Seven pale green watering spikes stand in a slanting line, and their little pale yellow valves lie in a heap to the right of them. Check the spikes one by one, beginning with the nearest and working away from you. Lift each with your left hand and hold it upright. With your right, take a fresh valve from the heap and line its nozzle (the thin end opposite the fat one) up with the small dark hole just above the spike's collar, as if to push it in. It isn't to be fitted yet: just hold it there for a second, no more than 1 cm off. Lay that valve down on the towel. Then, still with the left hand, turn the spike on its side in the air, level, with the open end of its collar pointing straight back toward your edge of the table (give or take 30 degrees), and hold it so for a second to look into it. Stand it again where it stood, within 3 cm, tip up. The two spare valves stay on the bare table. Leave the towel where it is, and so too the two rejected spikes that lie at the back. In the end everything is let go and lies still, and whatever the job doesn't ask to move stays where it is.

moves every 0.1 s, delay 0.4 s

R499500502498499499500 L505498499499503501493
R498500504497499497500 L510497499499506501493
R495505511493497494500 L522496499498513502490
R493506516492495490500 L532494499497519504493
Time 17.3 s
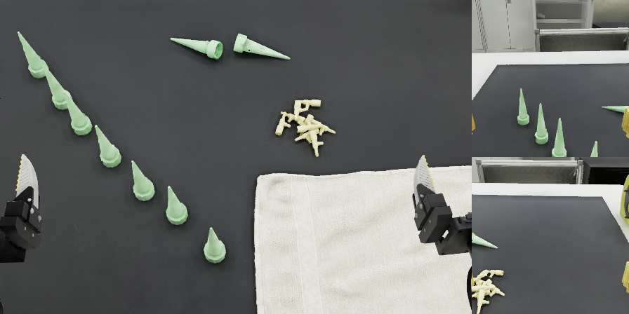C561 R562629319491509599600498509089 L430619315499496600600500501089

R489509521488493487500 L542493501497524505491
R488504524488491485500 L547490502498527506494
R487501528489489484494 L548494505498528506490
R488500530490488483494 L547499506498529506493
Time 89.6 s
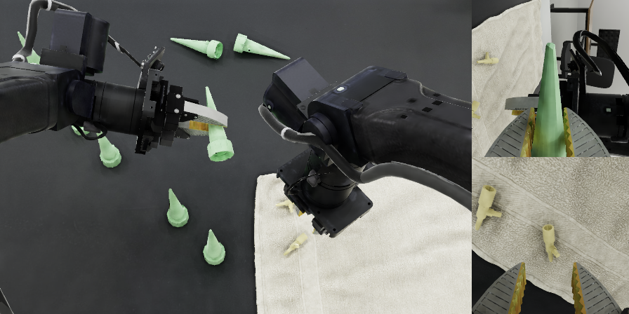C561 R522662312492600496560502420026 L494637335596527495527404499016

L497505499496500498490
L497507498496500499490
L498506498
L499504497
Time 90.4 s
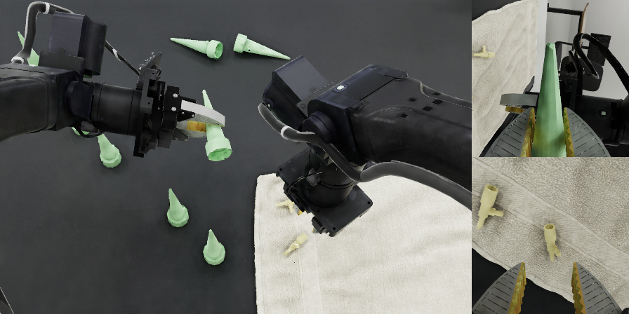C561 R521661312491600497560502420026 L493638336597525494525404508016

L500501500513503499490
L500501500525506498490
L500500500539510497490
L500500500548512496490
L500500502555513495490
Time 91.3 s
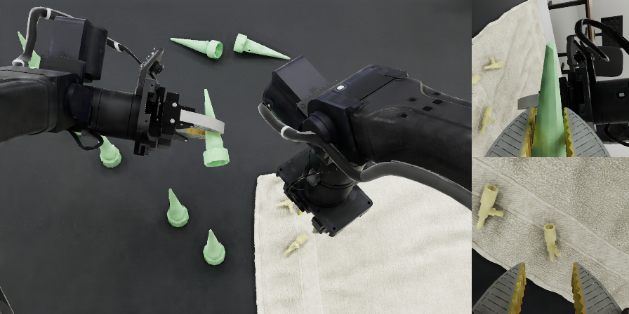C561 R521661312491600497560502420026 L493639334597525494523406475016

L490499502533503499490
L478498502526495502490
L469495503525489504490
L463493503525485505490
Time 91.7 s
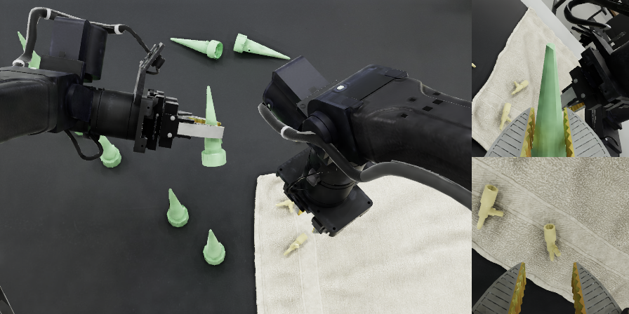C561 R521661312491600497560502420026 L493639334597525494513432428016

L461497504524483506490
L462507504521482507490
L463513504519482508490
R500501501500499500500 L468517504517482508490
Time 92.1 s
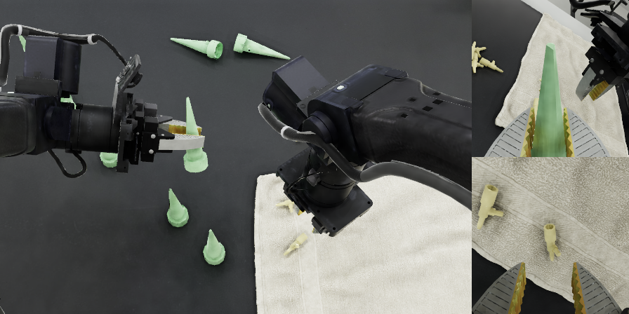C561 R521661312491600497560502420026 L485641334596526506518452414016

R500501502500498501500 L471519505517483507490
R501501507501492501500 L478520505514484506490
R501502512502486502500 L483522505510485505490
R503503518503481503500 L489528505505486504490
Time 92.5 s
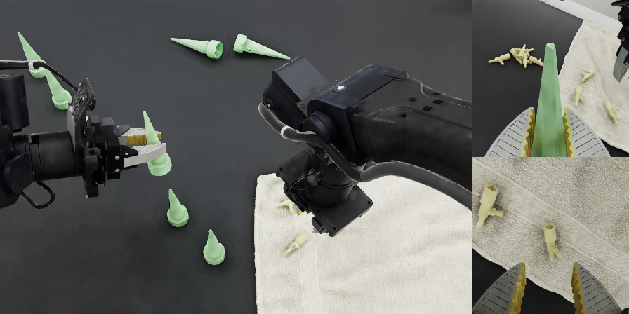C561 R521661312491600497560502420026 L473644333592527529536474411016

R504506520503477503500 L491530505503486504490
R504509521503474503500 L493534506501489503490
R502509522504472504500 L495537506500491502490
R502509522504471504500 L497537506498493502490
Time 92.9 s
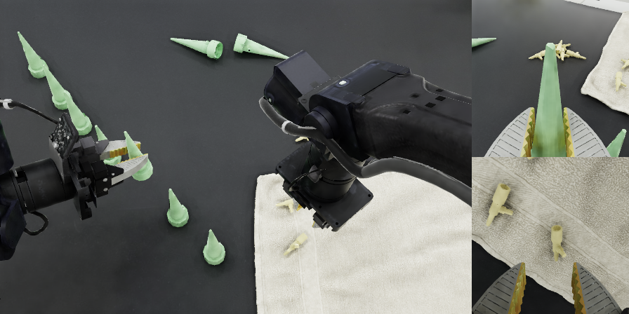C561 R521660314490600498566505425026 L467650333585524547549495413016

R501509522505471504500 L498534504497495501490
R501509521505470503500 L498522505498496501490
R501509521505470503500 L499513506500497501490
R502509522505471503500 L499503509502497501490
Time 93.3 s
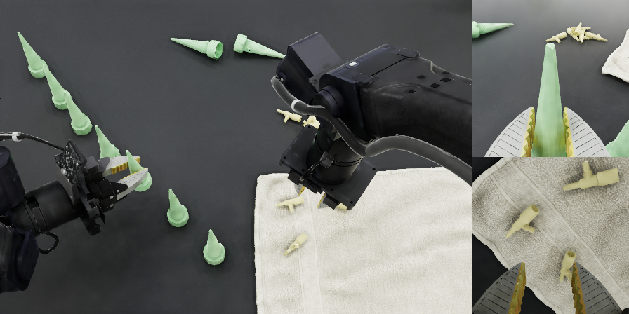C561 R523661320488599500580509441026 L465659333581523554556501417016

R502509522506471503500 L499500510502497501490
R502510522506471503500 L499499510502497501490
R501510522506471503500 L499499510502497501490
R501510522506471502500 L499499510502497501490
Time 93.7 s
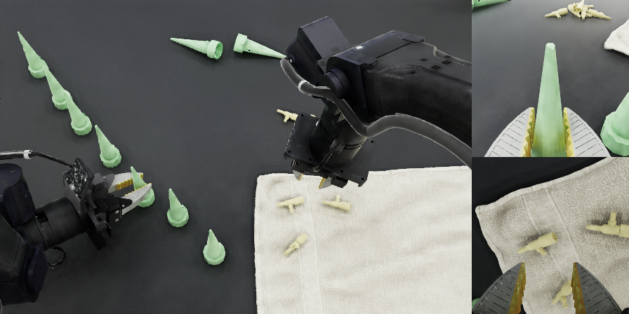C561 R523661328485599503594515469026 L465669332580525555557497418016

R501510522507471502500 L499500509501497501490
R501510522507471502500 L499499508501497501526
R502511521507472502500 L499499505501498501526
R502511521507472502500 L499499502501499501520
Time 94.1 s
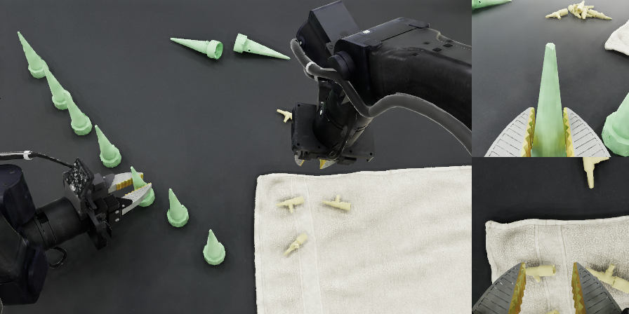C561 R524662335482598505598519497026 L465669332580525555557497418016

R501511521508472501500 L499498499
R501511522508471501500 L491494493
R501512522508471501500 L483491487
R502512522508472501500 L473485487502500500500
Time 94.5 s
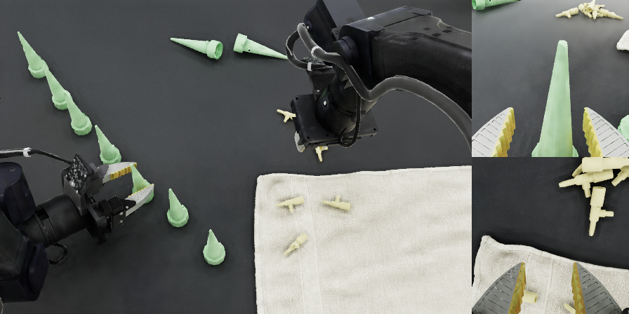C561 R524663342479597508595518526026 L464669334577526558560498420041

R502512521508472501500 L467478491506501500500
R501512520508473500500 L469477502508501500500
R501512518508476500500 L475479510509502501500
R501512514506480500500 L482482515510502501500
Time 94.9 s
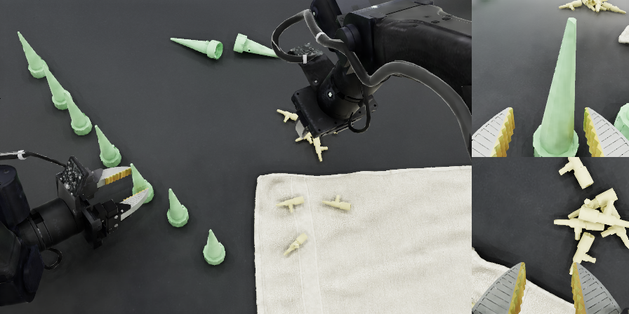C561 R525664350476596512584514552026 L460670333576528559562494422041

R501511512504483501500 L485483515510501501500
R501511511503486501500 L488486512507501500500
R500511509503488501500 L489488510505501500500
R500511507502491501500 L490489508504501500500
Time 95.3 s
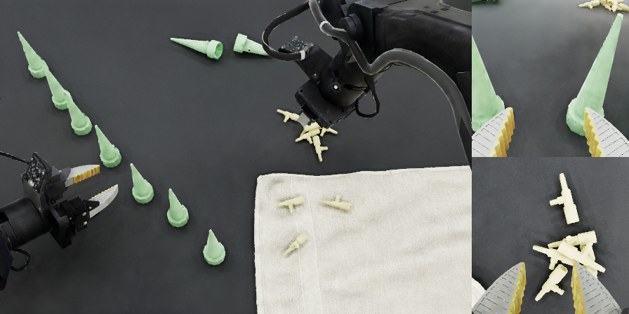C561 R525665356474596515569507572026 L450667334574529561566493425041

R500511506501492502500 L491489506505501500500
R501511506501494502500 L492488506505501500500
R501511506501494502500 L492489505505501500500
R500511504500496502500 L494490504505502500500
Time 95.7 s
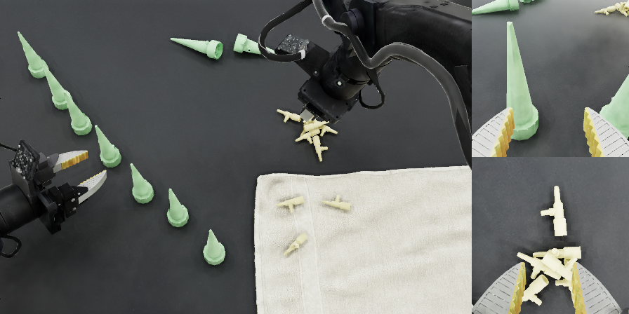C561 R525665359473595516558502582026 L446666338572528563567495426041

R500511504499496502500 L495490503504502500500
R500511505500496502500 L495491502504502500500
R500511504499497502500 L495491501504502500500
R500511502499498502500 L496490500504502500500
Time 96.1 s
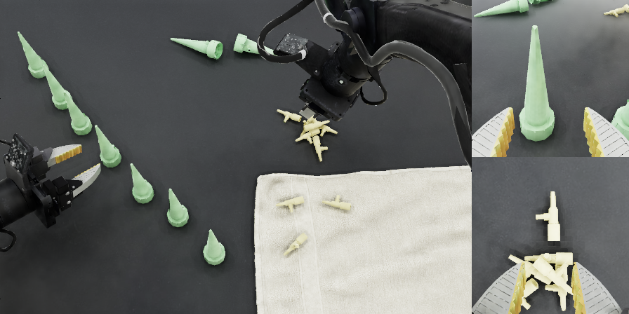C561 R525665360473595517552500585026 L444665341571527565568496427041

R500511502498499503500 L498491499504502500500
R501511501498500503500 L498490499505502500500
R501511501498500503500 L498490499505502500500
R500511500498501502500 L498490499505502500500
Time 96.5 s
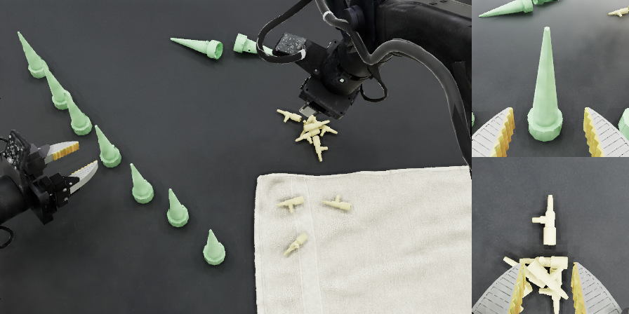C561 R525666361473595518549498587026 L443665342571528565568496427041

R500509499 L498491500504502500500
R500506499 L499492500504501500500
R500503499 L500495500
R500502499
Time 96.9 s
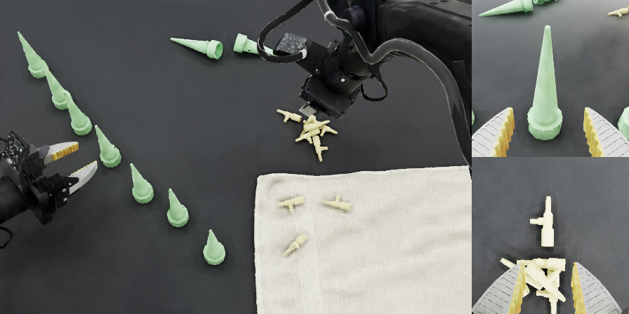C561 R525666362472594517548499587026 L442665342571527565568496427041

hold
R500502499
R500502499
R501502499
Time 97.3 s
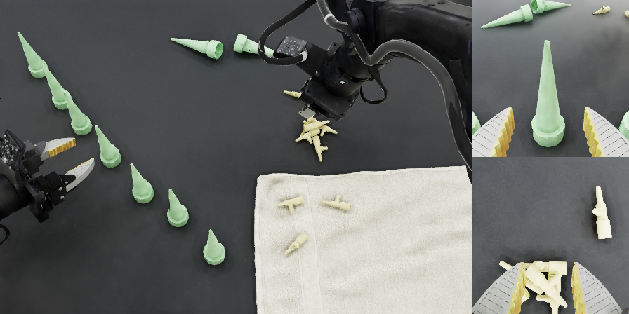C561 R525668362471594516549500587026 L442663342572525565567499426041

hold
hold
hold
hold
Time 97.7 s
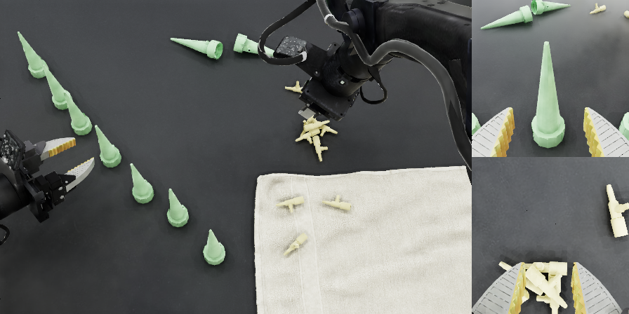C561 R525668362470594516548500587026 L442663342572525565567500426041

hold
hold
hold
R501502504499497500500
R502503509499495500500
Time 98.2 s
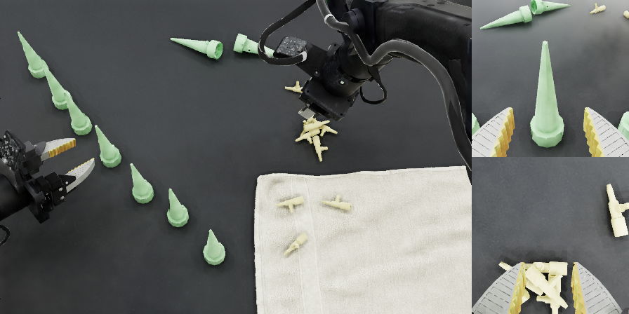C561 R525668362470594516549500587026 L442663341572525565567499426041

R503502523500489500500
R504499535502484501500
R503501541504480502500
R503505539504478502500
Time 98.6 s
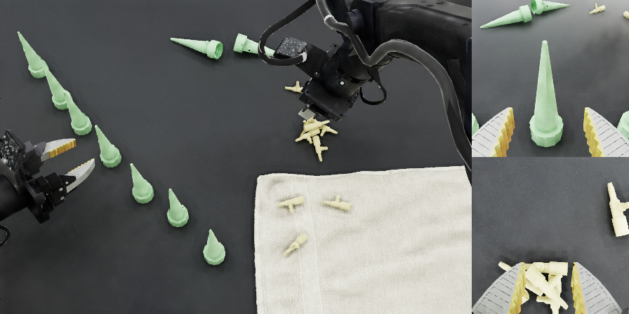C561 R525669362471594515549501587026 L442663341572525565567499426041

R499513525504481501500 L500501501
R496518513505484501500 L501502502
R494513504503489501500 L508507507
R494506504503492502500 L514512511
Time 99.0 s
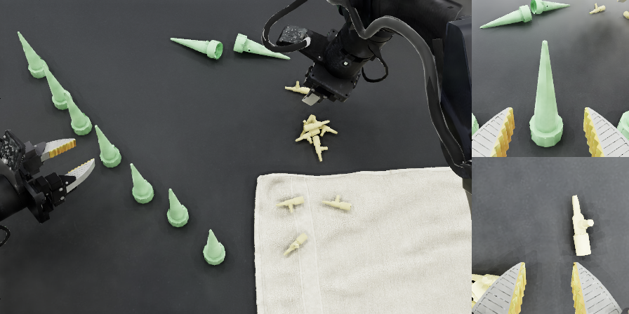C561 R527673372470595509539503592026 L442663341572525565567499426041

R495504503502495501500 L515517509495501499500
R495504503501496501500 L515517509494501499500
R496503502501497501500 L512511512
R496503502501497501500 L512511512
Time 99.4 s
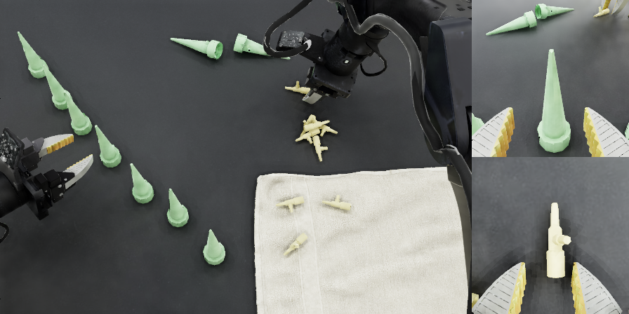C561 R528678376468595507527502596026 L442662343571523566568503426041

R496503502500497500500 L511511510
R496503501500497500500 L510510510
R497503501 L510510509
R497503499 L510509509
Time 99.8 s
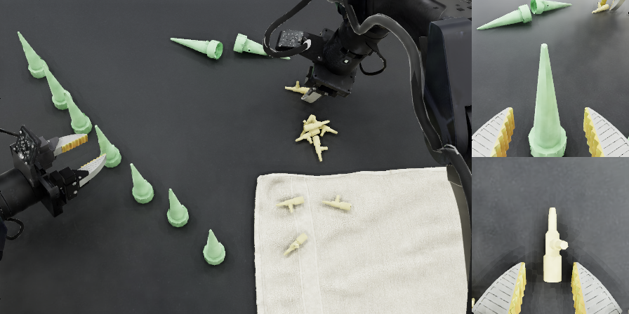C561 R527678377467594508526501597026 L446665345572524565567500426041

R497502499 L510510509
R497502499 L508508507
R498502499 L506507505
R499502499 L505506504
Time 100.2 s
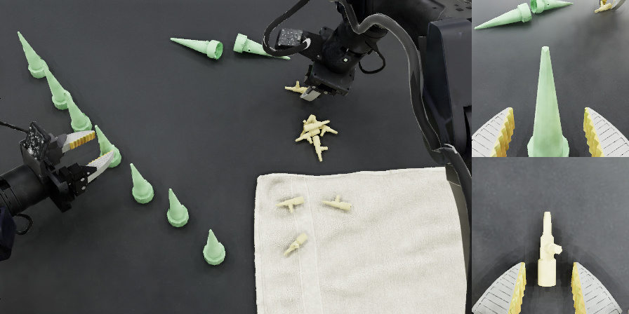C561 R527678378467594508525500597026 L448666347572525565567500426041

R500502499 L505506504
R499502498 L505506504
R500502498 L504504502
R500502498 L502502501
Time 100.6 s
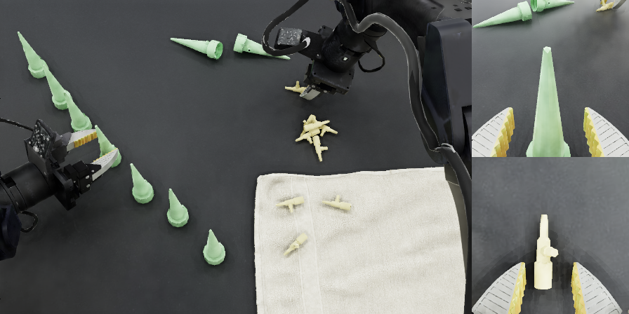C561 R527678378467594508524500597026 L449667348572525565568499426041

R500502498
R500502498
R500502498
R500502498
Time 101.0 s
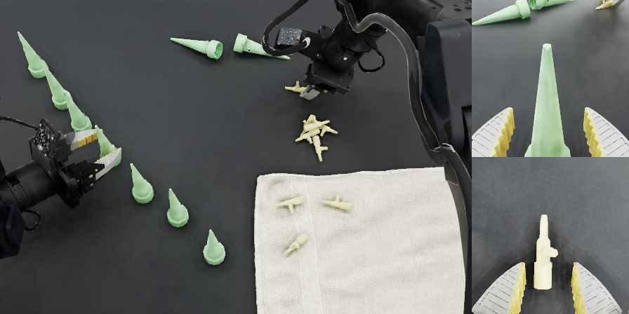C561 R527678378467594508524500597026 L450668349572525565567499426041

R500502498
R500502498499500500473 L500500500500500500460
R500502498499500500473 L500500500500500500460
R500502498499500500492 L500500500500500500483
R500502498499500500492 L500500500500500500484
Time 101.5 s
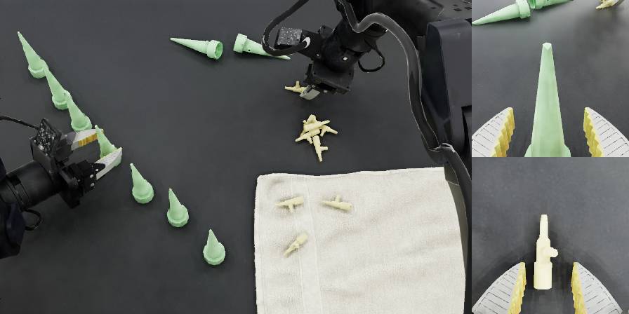C561 R527678378467594508524500597026 L450669349572526565567499426041

R500502498499500500492 L500500500500500500484
R500502498
R500501499 L503492499
R500500499 L506484498
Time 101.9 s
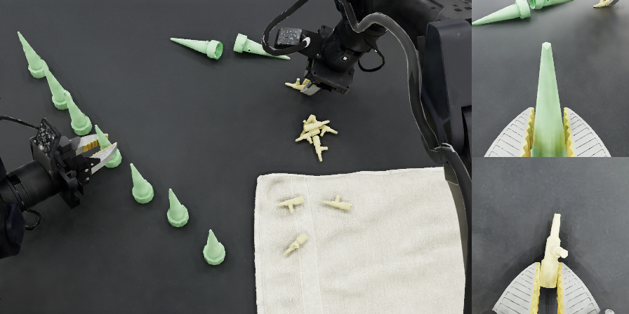C561 R527678378466594508524500597009 L450669349572526565567499426017

R500496500 L510470496500501500490
R500493500 L513458494501503500490
R500490502 L514453494503504500490
R499475501 L521452490503509500490
R498460502503500502492 L529453486502514500490
R491457493507499506492 L535454486505519500490
R483455487511499509492 L537454488509523499490
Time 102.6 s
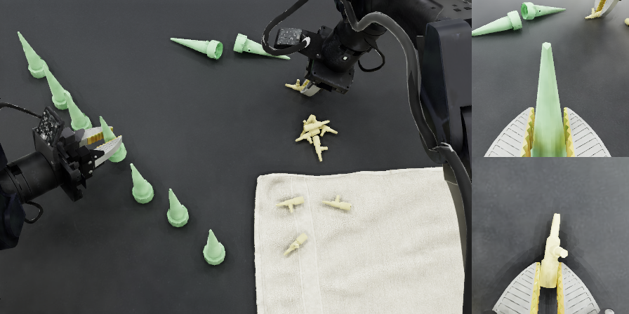C561 R527678378467594506524502597009 L454661349574527562565497424017

R484455487510499509492 L526467489509518499490
R479454483510498511492 L528472487510520499490
R476459478510498513492 L532474484508522499490
R473461469509498515492 L540473483510526498490
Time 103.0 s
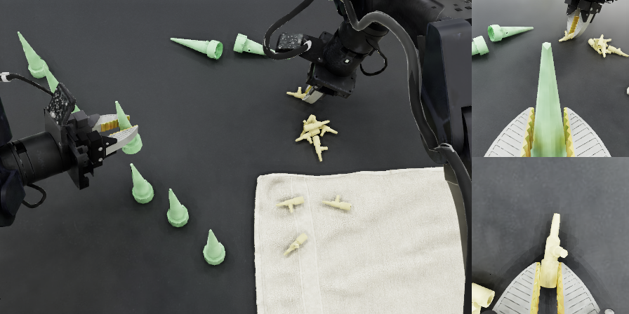C561 R527678373466594501524507597009 L463650346581529550555492417017

R471457468509498516492 L541473482511527497490
R471454468509498517492 L541476482510527497490
R472453468508498517492 L540482481509527496490
R473451468507497517492 L531485485510522496490
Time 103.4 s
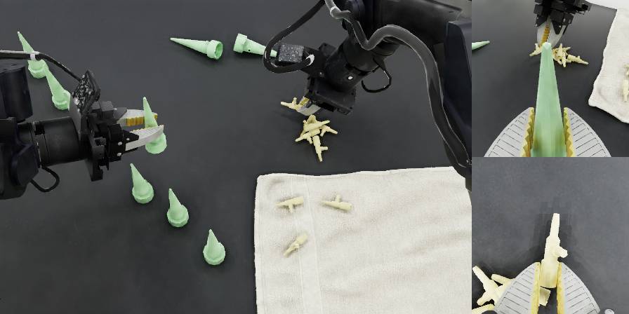C561 R523674364458591504521505598009 L474646342590530533537490408017

R473450469507497517492 L521487489510517495490
R474449472507497517492 L510489494509510495490
R477451475507497515492 L505491497507506495490
R480454479506497513492 L502492497505504496490
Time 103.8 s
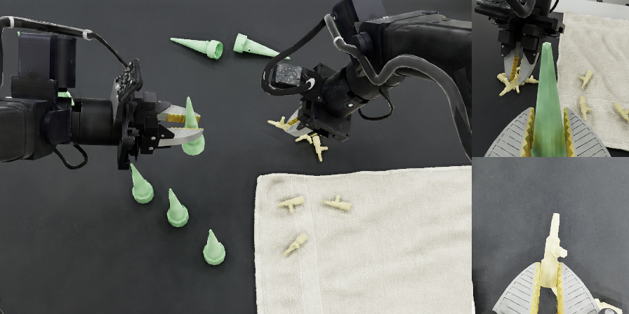C561 R518669353448585506518504598009 L486641338595529511514490402017

R484462486506498510492 L501493497503503497490
R486465489505499509492 L501493497503503497490
R488467490505499508492 L501493498503503497490
R489467490505499508492 L501494498502502497490
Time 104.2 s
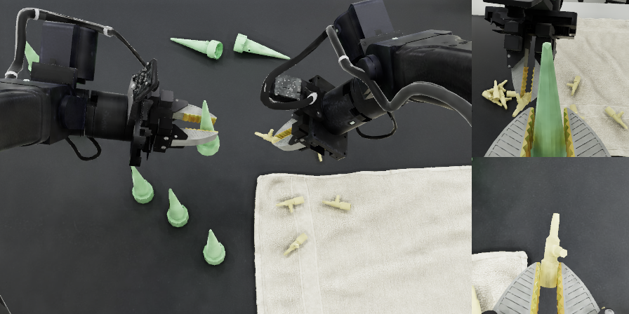C561 R512661343437578506514504599009 L491640336596528501503495400017

R489467491506499508492 L501496498
R490469492506499507492 L500498498
R491470493506499507492
R491471493506499506492
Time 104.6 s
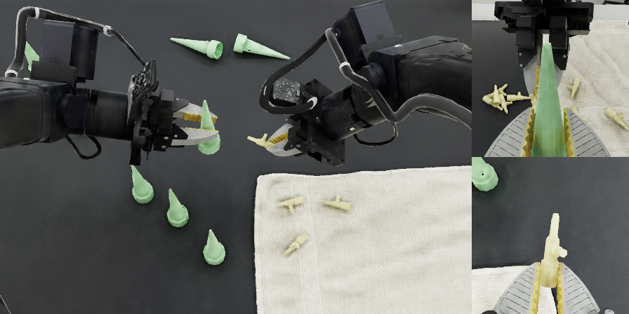C561 R509657338432573504512505599009 L492639336596526500501498400017

R491471493506499506492
R492472494506499506492
R493474497505500506492
R494476498505500505492
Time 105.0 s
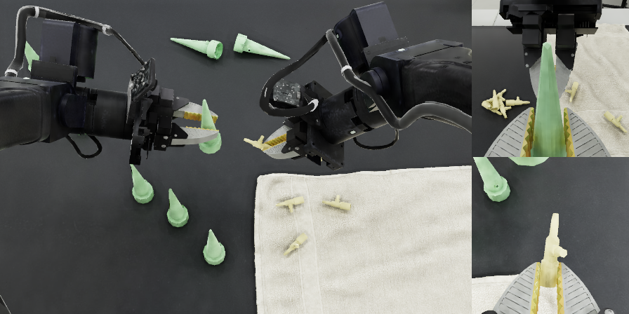C561 R508654335430571504511505599009 L492638336597525499500499400017

R495477498505500504492
R495478499506500504492
R495477499506500504492
R496480499505500504492
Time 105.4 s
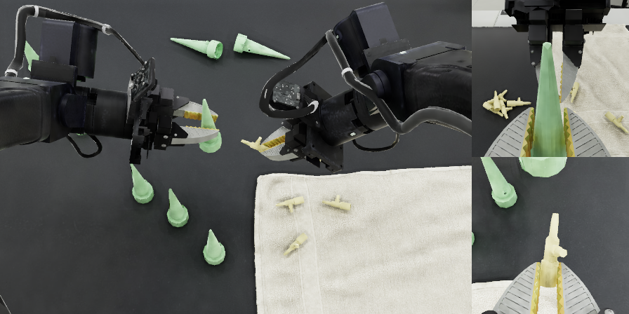C561 R507652334428570504510505599009 L492638336597525499500499400017

R498487499503500502492
R499495499
hold
hold
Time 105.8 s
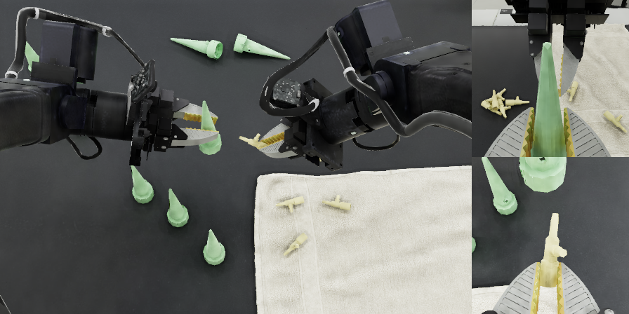C561 R506649334427568506510502599009 L492639335597525499500499400017

hold
hold
hold
R500499501500498498492
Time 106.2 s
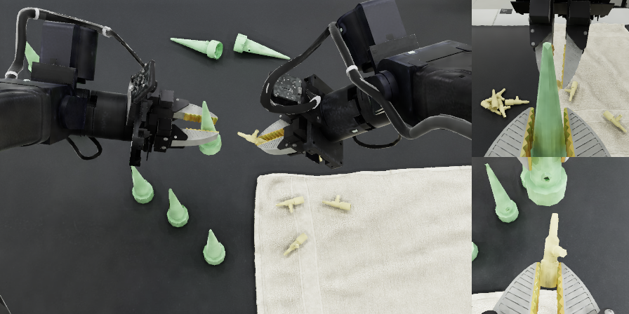C561 R506647334426567507510501600009 L492639335597525499500499400017

R500498501500496495492
R499496503500492489492
R498493510502488485492
R496498513504489485492
R496505513504491487492
R495508511503494489492
R495508511502495490492
R497507509501496492492
